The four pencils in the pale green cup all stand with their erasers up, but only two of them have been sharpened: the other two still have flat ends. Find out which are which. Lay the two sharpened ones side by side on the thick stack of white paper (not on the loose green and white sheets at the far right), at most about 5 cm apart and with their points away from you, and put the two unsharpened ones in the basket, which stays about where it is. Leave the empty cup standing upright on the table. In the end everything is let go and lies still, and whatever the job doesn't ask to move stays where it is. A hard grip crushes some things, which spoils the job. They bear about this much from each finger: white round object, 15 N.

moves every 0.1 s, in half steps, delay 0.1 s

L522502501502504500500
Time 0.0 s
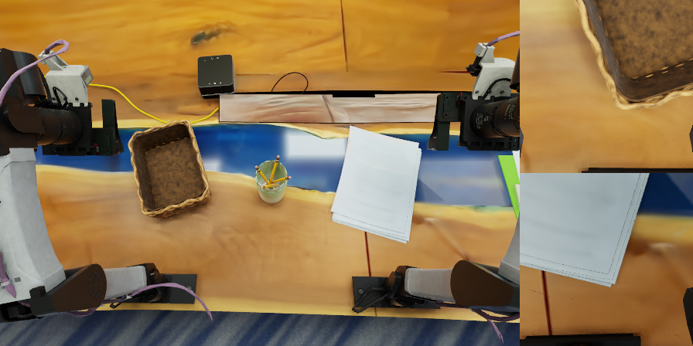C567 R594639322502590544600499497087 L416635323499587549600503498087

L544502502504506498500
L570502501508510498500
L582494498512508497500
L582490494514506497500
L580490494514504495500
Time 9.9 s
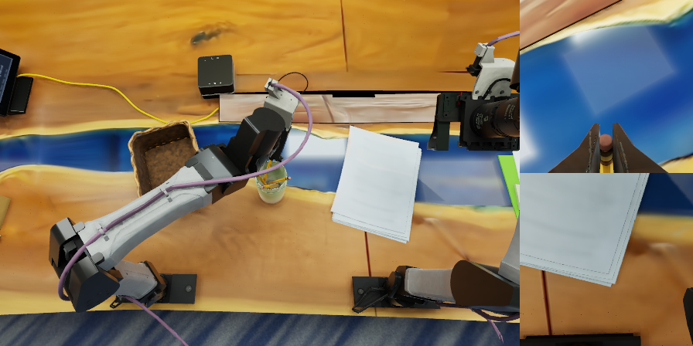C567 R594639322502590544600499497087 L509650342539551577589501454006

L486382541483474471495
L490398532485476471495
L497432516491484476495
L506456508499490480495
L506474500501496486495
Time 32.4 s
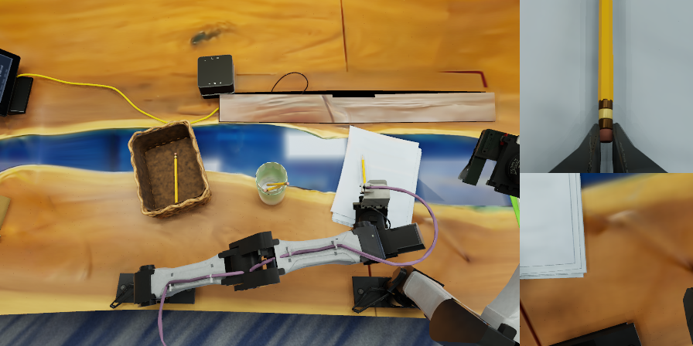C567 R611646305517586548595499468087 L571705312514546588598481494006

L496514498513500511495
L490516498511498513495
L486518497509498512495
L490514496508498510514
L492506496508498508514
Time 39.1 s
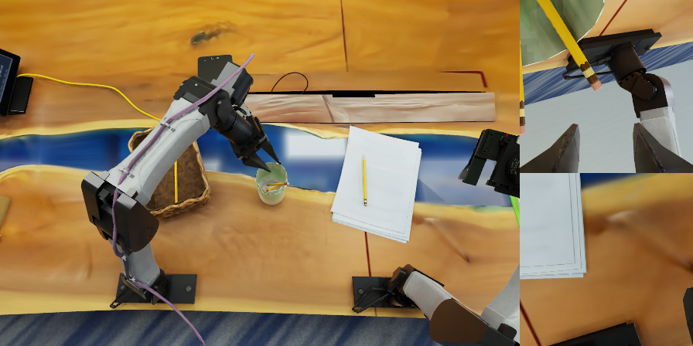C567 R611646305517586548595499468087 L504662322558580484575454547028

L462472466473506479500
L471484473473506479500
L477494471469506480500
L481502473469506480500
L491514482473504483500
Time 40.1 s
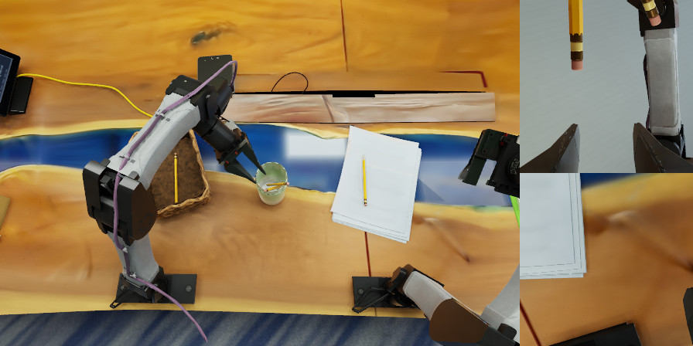C567 R611646305517586548595499468087 L497662314565563458573462557028

L500512490484500491500
L500506492488498493500
L500504494490498494500
L500502496492498496500
L500504496492498496500
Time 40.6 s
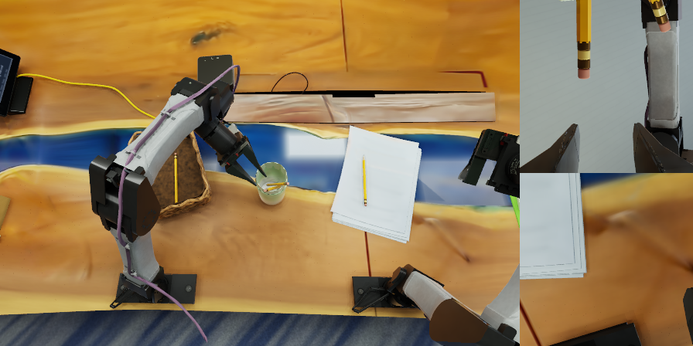C567 R611646305517586548595499468087 L497663313566561456573463557028

L498504496492498496500
L498504496492498496500
hold
hold
hold
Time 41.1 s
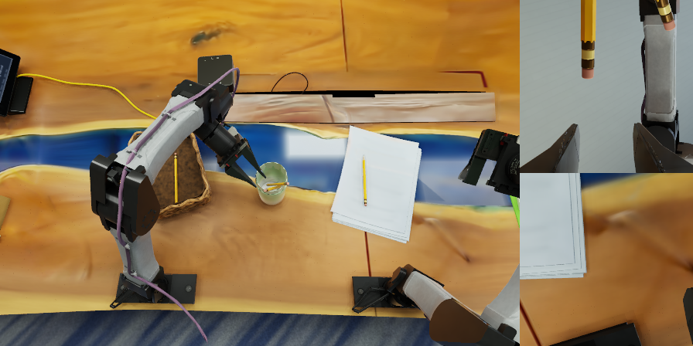C567 R611646305517586548595499468087 L497663313567558454572463559028

hold
hold
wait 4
L506518494498500494500
L515536487497498488500
L519538479495498484500
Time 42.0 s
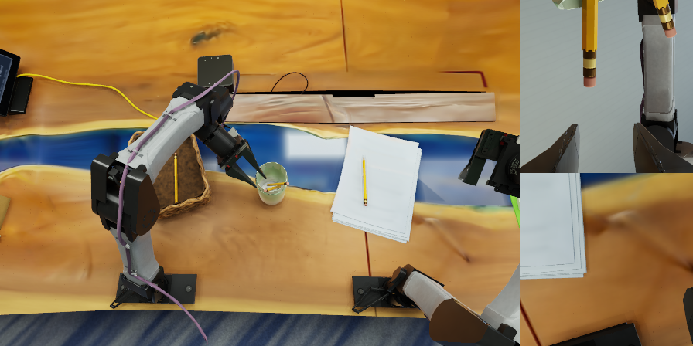C567 R611646305517586548595499468087 L498668313569556454570462560028

L523526475493498484500
L523510479495500488500
L525500477494500494500
L521492481
L515488485
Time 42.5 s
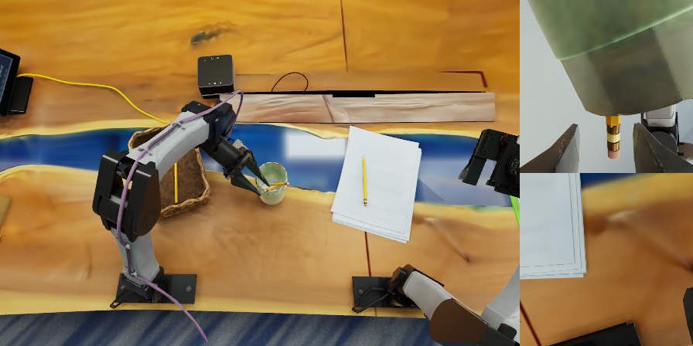C567 R611646305517586548595499468087 L500675310573550454567459562028

L513484489498500498492
L511486489500500498492
L511486489500502498489
L511484489500502500493
L508484492502502498482
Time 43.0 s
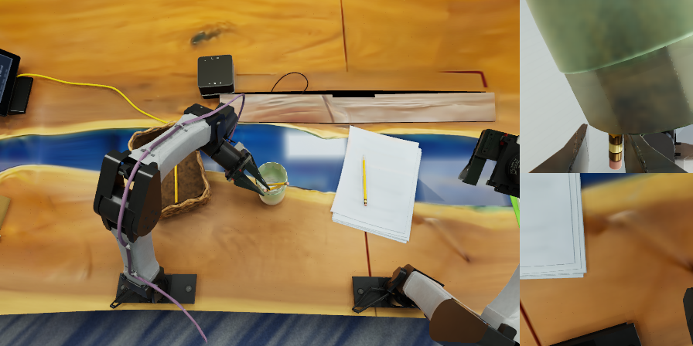C567 R611646305517586548595499468087 L501675310573549453567460563014

L506484496504500498486
L502486498506500498494
L500488498504500500494
L500494498502500500494
L500490498
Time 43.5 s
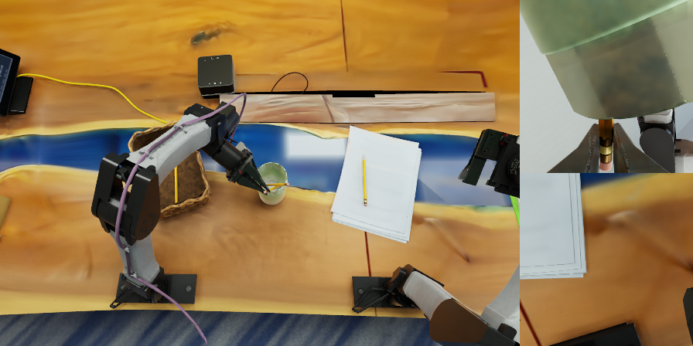C567 R611646305517586548595499468087 L502673309574549454566459562007

L498480494
L494460492
L493444488
L491424488
L489412485506502498494
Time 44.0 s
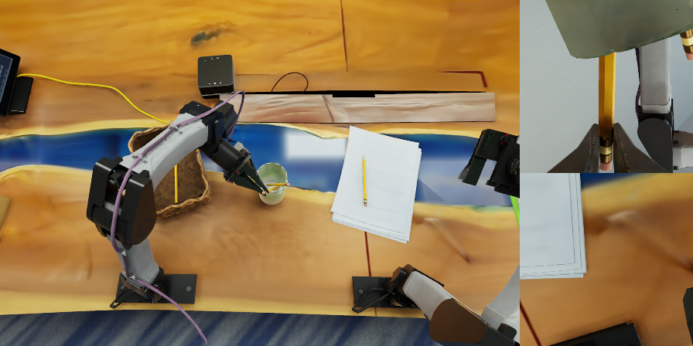C567 R611646305517586548595499468087 L500665306573549453567461563007

L489400477512502499494
L487398471520502497494
L488398463528500497494
L488400461532500500494
L491416470528498503494
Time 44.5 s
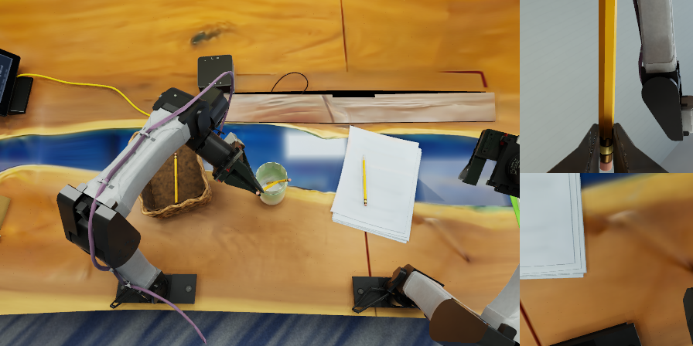C567 R611646305517586548595499468087 L498643299574552458566452557007

L493434478526498503494
L496470494514498507494
L496492502506498506494
L498506508502498506494
L500508508
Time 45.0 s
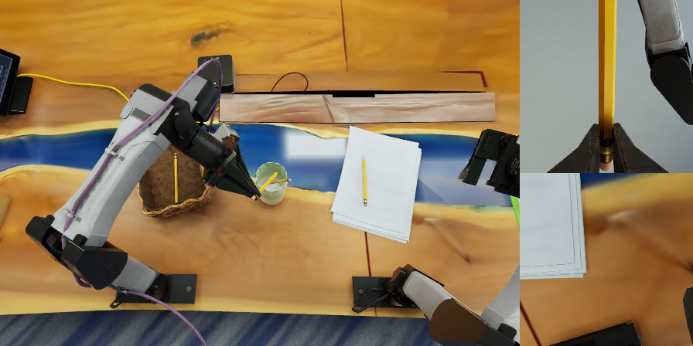C567 R611646305517586548595499468087 L498634295574556464566446552007

L500506508
L498506506
L500504508
L500504506
L500504506
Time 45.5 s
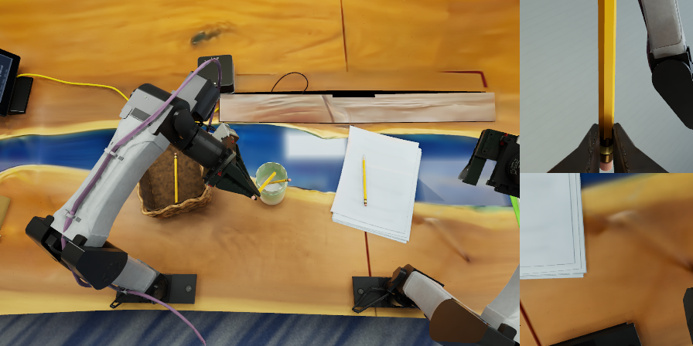C567 R611646305517586548595499468087 L497634295574557464567446552006

L502506506
L502504506
L502504504
L500504504
L500504502
hold
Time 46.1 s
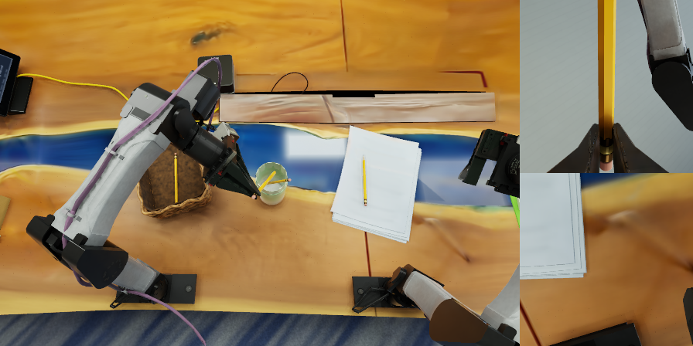C567 R611646305517586548595499468087 L498634296573558464567447552006

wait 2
L482510505506498504494
L465516510512496509494
L441528515521494515494
L423536518527494517494
L425534510529496517494
L424534508531498518494
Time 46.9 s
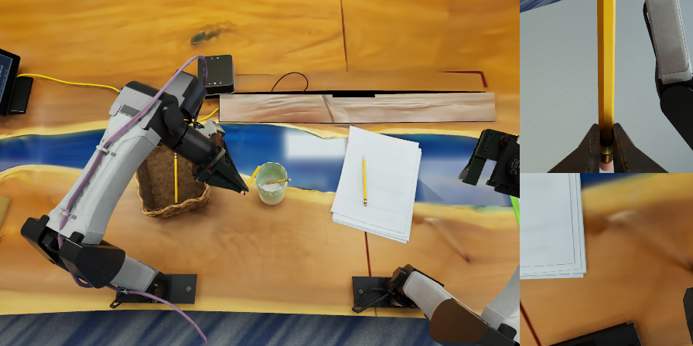C567 R611646305517586548595499468087 L488639300570566473569449552006

L419538510533498520494
L413544514533496522494
L434534507525500517494
L437536509525502517494
L433542513527502517494
